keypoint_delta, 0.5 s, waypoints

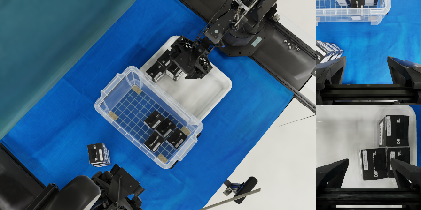R 76 1144 365, -44 87 -23, -69 -16 71, 69. L -88 961 -28, 33 87 37, 75 0 -66, 69. Camera 1230, 0 98 20, 100 0 0

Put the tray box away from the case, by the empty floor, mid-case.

R499505503509502495498500496 L500500500503500497497500503
